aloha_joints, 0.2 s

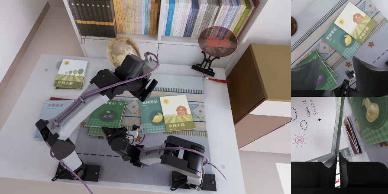R joints 76 107 44 42 39 113, 192 166 127, 78 56 -27, -32 -2 -95, 4. L joints -42 98 111 -58 0 0, 319 -10 304, 52 -48 -71, -67 -74 1, 69. Camera -100 -35 966, 50 2 -87, 7 -100 2
[-0.739, 1.716, 1.938, -1.012, 0.001, -0.006, 0.80, 1.328, 1.864, 0.764, 0.739, 0.677, 1.975, 0.04]

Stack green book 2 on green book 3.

[-0.740, 1.721, 1.936, -1.012, -0.006, -0.003, 0.80, 1.331, 1.864, 0.767, 0.720, 0.701, 1.978, 0.00]
